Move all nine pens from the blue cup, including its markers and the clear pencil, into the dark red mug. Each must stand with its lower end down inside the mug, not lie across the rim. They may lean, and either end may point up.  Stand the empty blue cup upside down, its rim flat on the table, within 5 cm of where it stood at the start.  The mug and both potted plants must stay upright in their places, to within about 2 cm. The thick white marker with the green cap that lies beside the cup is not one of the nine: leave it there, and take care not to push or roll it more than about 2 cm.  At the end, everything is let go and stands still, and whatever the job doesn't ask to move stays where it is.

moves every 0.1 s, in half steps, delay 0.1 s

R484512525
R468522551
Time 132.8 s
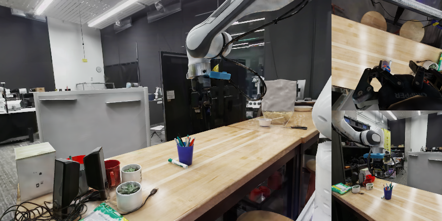C505 R537525428507600496441501420087e600427338

R441542598
R418556636
R410562650
R411564653
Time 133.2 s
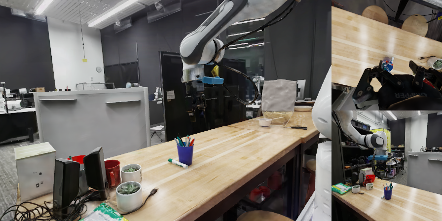C505 R531530438507600497440502420087e593428347

R424552628
R440536602
R460516568
R477500542
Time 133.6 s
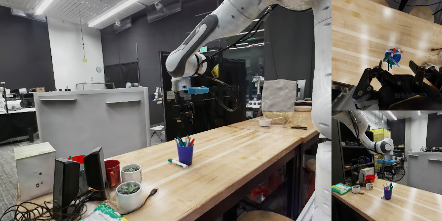C505 R521539454509600496440502420087e580431363

R487490525
R494486515
R497490510
R500496503
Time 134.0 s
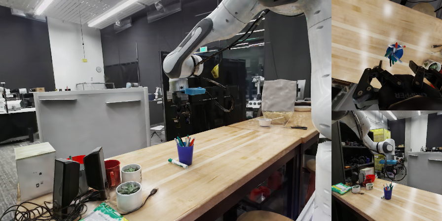C505 R519539458507600497440502420087e578433367

hold
R501504498
R501504498
hold
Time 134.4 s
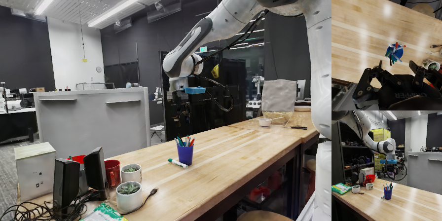C505 R519539458507600496441501420087e578433367

hold
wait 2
R510500493505516511492
R521502485509530521492
R538504478517550535484
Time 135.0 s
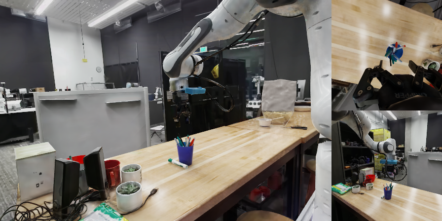C505 R519539459505600495439499421082e578433367

R554504463521566543489
R565502448519574551481
R570500438517576555489
R570500435512574555481
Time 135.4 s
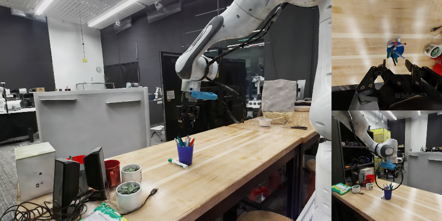C505 R523540459483598504419488442062e586430360

R569500436507572555490
R549512447504556542489
R532526456503538530500
R508542471504520515500
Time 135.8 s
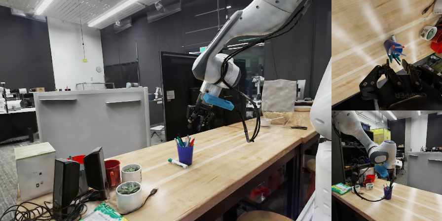C505 R531541454461591515411466471046e595427349

R492554484505510506500
R485562494504506501500
R483568503
R487568508
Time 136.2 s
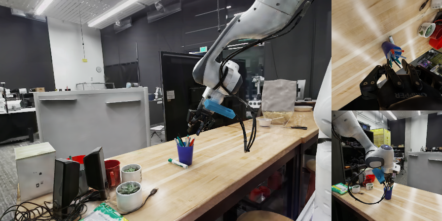C505 R528547451456588518411460476045e594428351

R491562513504502495500
R495544514
R503528512504502495500
R507514510505502496500
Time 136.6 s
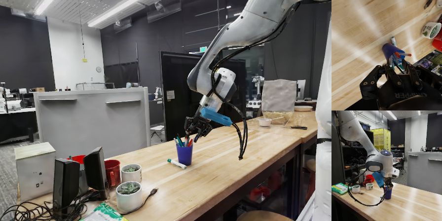C505 R525554452456588518411461476045e589429356

R510506507
R509504504504502498460
R510504503504502498460
R509506501502502497460
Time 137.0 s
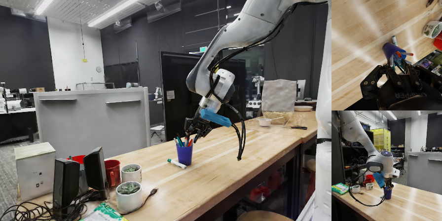C505 R525555453456588519411461476037e588429357

R507506498502500497468
R506506495501500498477
R505506494500500497483
R508506493500500497484
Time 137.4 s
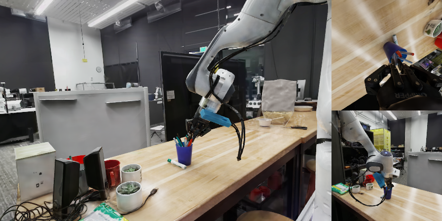C505 R526555454457588520411462476016e588429357

R508506493498500499484
R506506495
R506506495
R506506495
R506506495
R510484493
R515462493
R524428495
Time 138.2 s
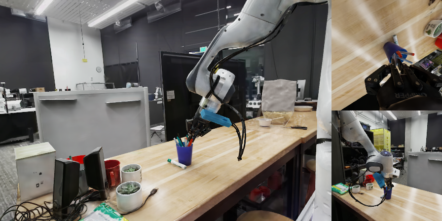C505 R526555454458588520410463476015e588429357

R528396496
R527358497498502506490
R526332494500502507490
R520330493500502507490
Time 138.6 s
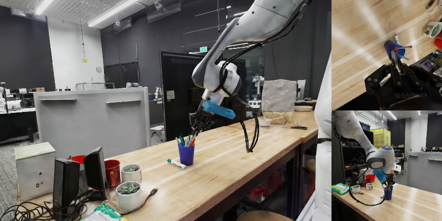C505 R532545454460590519410465475015e595428351

R510336493500504507490
R502364494
R496392499
R493428502
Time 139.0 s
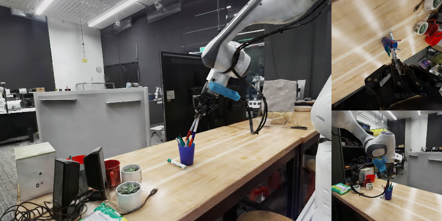C505 R535526453458588520411463475015e604427339

R492452504
R492466507
R492468507
R491468509
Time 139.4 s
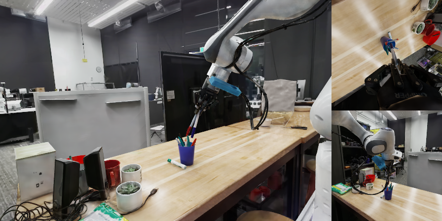C505 R535522452457588520411462475015e606428336

R491468509
R492472507
R495480506
R498490503
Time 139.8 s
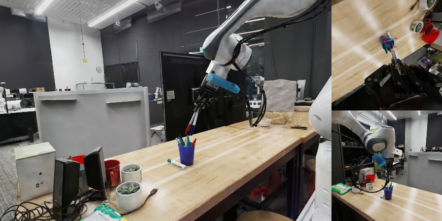C505 R534519453457588520411462476015e605428336

hold
hold
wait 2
R475500494497502498490
R449498488492506494490
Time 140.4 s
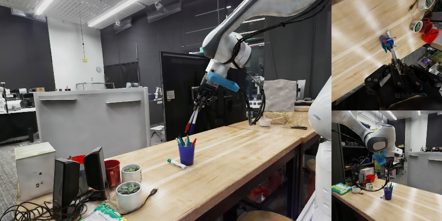C505 R534518453458588520410462477015e605428336

R403496481484514491490
R368494478478520486490
R345498478473524486490
R333502482472526484490
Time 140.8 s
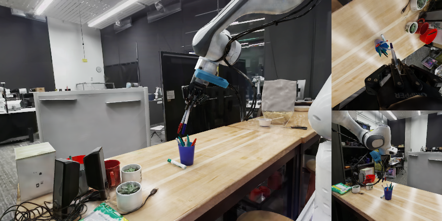C505 R520517448463592515407465486015e600427338

R329506487473526483490
R328510488473526483490
R323514487473526483490
R322518486473526483490
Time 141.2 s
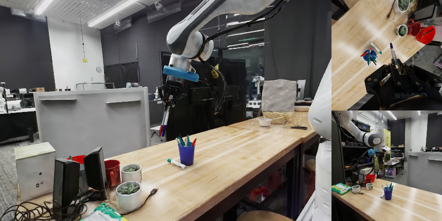C505 R497516442473596507404473503015e589428347

R317520486474526481490
R316522484474526481490
R314524483475526480490
R313526482475526480490
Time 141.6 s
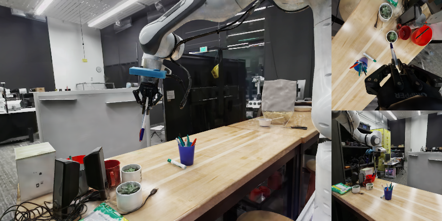C505 R473518437484599498403484519015e575433361

R326526484479524482490
R338526488480522483490
R371522493485516487490
R395516498490510490490
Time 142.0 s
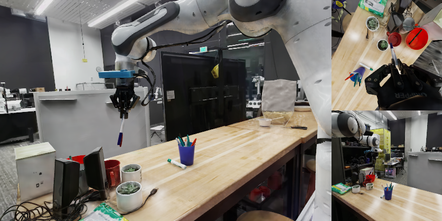C505 R452521432493599490406497533015e558444373

R427510501494506495490
R450504501
R465502497
R475500494
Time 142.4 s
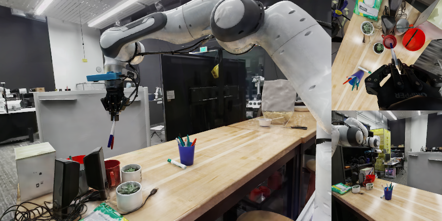C505 R444523433496599486407502538015e549453379

R477500491
R479502487
R481506489
R488506493
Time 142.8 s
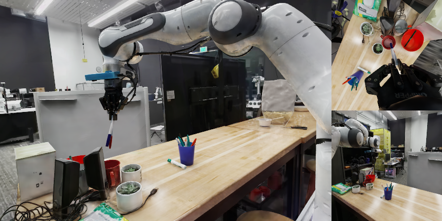C505 R442522433496599486407501537015e547455379

R494504498
hold
hold
hold
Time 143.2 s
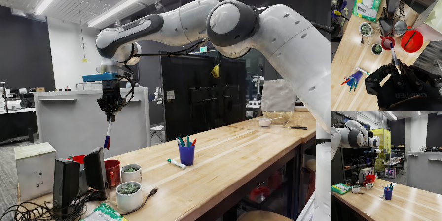C505 R440523432496599486407501537015e546456379

hold
hold
R502500497
hold
R502500497
R502500497
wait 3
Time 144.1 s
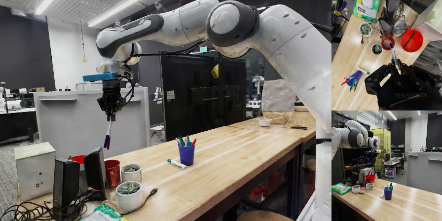C505 R440523432496599486407501537015e546456379

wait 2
R510514493493502500490
R518528486483504500490
R517548483486504499490
R514562488491502499490
R505570486
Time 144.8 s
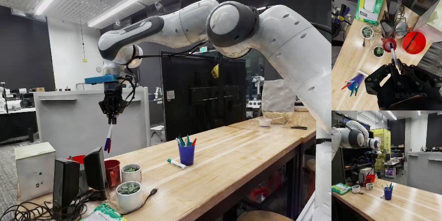C505 R442527430496598480408504539015e547456380

R496574485
R493574485
R491574486
R491572486
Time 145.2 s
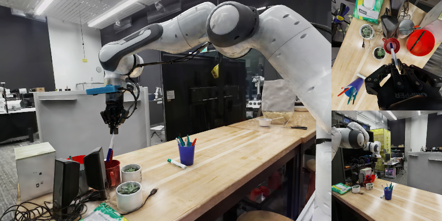C505 R443537428498598478408506539015e547456380

R489570487
R488564489
R487558491501498506490
R488538493501498506490
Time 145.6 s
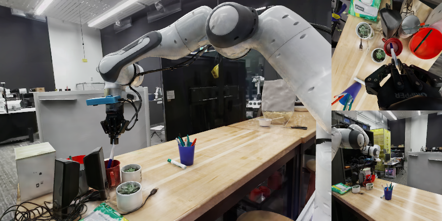C505 R443547426498598478408506539015e546456380

R490522497502498504490
R488510499
R489504502504498505490
R487506501504498505514
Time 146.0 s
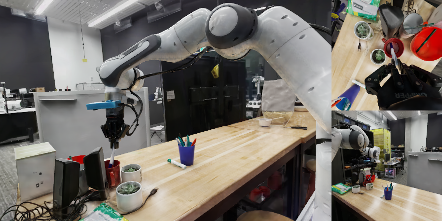C505 R443550426497598478408506539015e546457380

R489508502502498504511
R493506500502498504511
R496504499
R502476511
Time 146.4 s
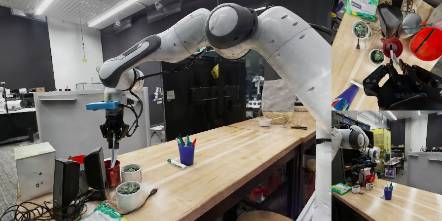C505 R442551426496598479408505539027e546457380

R509446521
R538434530506472505505
R567430534511446508505
R595446532517414507511
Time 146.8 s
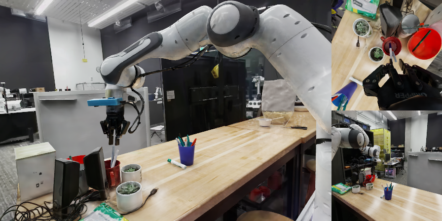C505 R443546429494598481405501532030e548455380

R616464525522394507507
R627480516526380504512
R632486512528374506507
R636490510528372503513
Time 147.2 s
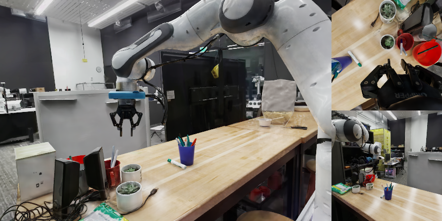C505 R457540435497599488402494480043e556447377

R639490510528370498507
R639490510528370496512
R635492509528370493507
R633494511525370489514
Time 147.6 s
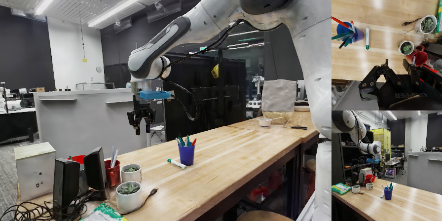C505 R475540438500600499435499424056e567438370

R632496512526368484509
R633498515524368480514
R633500515524370478508
R623500515521382478512
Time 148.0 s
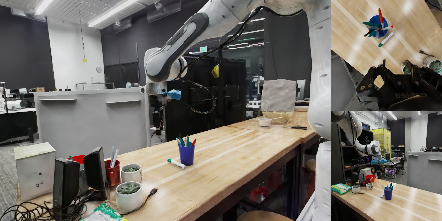C505 R493541440503599510497510401071e576432362

R613500515521392478505
R588496512517416480506
R566494508513436485500
R538492506511460491500
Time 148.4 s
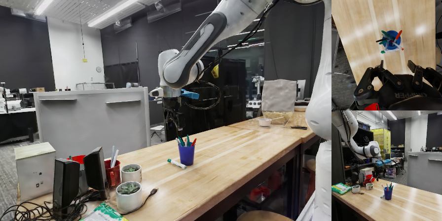C505 R508542442505598519547514413081e582429355

R521490508509476494500
R510490510508488496500
R506488512507492498500
R503488512506494499500
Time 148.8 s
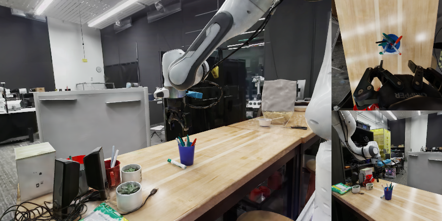C505 R512543441506598521557514419082e584429352

R503490512506496499500
R503490510506498499500
R502494507
hold
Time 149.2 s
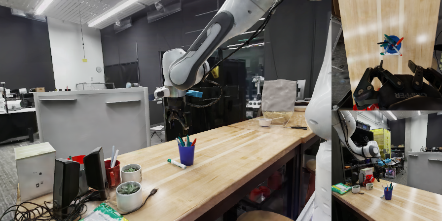C505 R512542443506597523559515421082e584428352

hold
hold
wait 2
R506514509
R513528522499500502500
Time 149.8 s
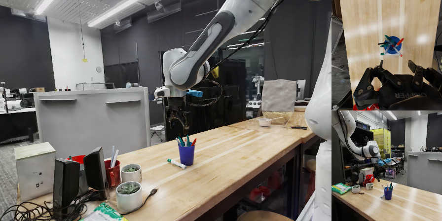C505 R512541443506597524559516421082e585428352

R514544525
R510558527
R504566525
R501570523
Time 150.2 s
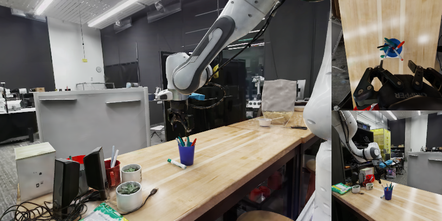C505 R515546446505597524559517421082e584429353

R497564520
R497560520
R495542516
R496526512
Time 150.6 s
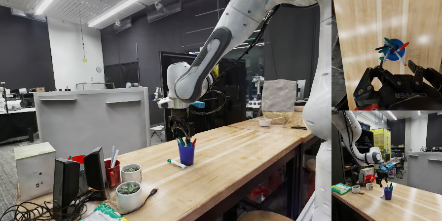C505 R515554447505597524560516422082e581430359

R495514511500504500460
R496508509500504500460
R496506509500504500460
R496506509500504500460
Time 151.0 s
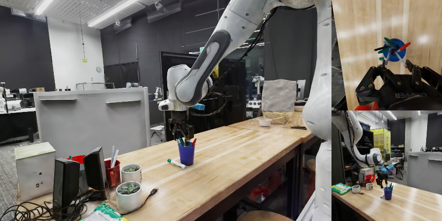C505 R515556448505597524560516422065e581431360

R496506509500502500460
R494506508499502502460
R492504507499500502460
R492502504500500500468
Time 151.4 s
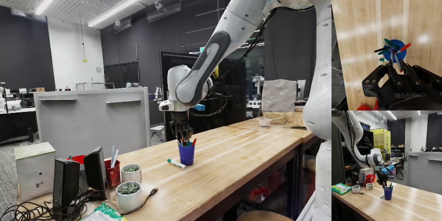C505 R516556449505597524559516421027e580431361

R494500501500500500478
R496500499498500499485
R500500497498500499485
R501500498498500499485
